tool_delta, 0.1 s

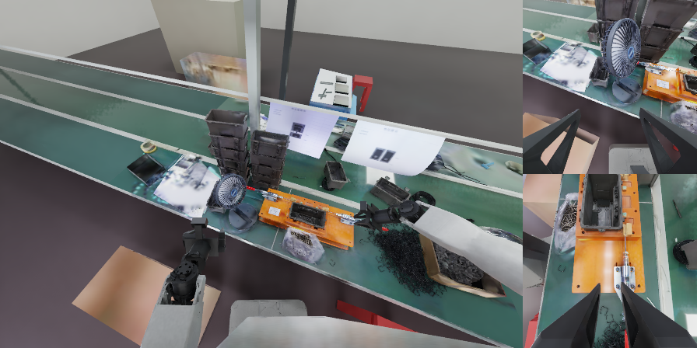R 443 731 305, -52 83 20, 33 -1 94, 31. L -184 614 214, 0 59 81, 100 0 0, 89. Base. Camera 893, 1 79 62, 100 -1 0

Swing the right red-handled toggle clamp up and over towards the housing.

R453509480501501500504 L500500500500500500499 B500500500
